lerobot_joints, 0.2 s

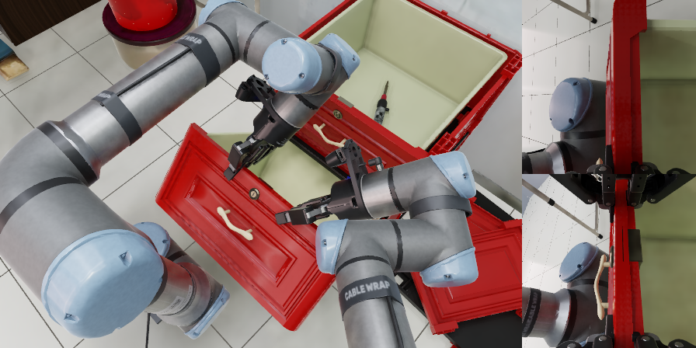R joints -44 -79 -119 -66 144 -29, 222 81 414, -54 60 -58, 75 4 -66, 15. L joints -86 -79 -102 -130 105 -89, 219 221 413, -66 21 -72, 75 3 -67, 14. Camera -36 -115 1119, 36 36 -86, 71 -71 0
{"right_j1.pos": -44.1, "right_j2.pos": -79.3, "right_j3.pos": -119.2, "right_j4.pos": -66.3, "right_j5.pos": 144.1, "right_j6.pos": -29.2, "right_grip.pos": 17, "left_j1.pos": -85.9, "left_j2.pos": -79.1, "left_j3.pos": -102.3, "left_j4.pos": -129.9, "left_j5.pos": 104.8, "left_j6.pos": -88.8, "left_grip.pos": 17}

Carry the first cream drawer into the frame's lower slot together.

{"right_j1.pos": -41.6, "right_j2.pos": -77.3, "right_j3.pos": -123.7, "right_j4.pos": -57.9, "right_j5.pos": 140.1, "right_j6.pos": -26.1, "right_grip.pos": 0, "left_j1.pos": -85.6, "left_j2.pos": -74.5, "left_j3.pos": -107.7, "left_j4.pos": -124.1, "left_j5.pos": 104.7, "left_j6.pos": -88.4, "left_grip.pos": 0}
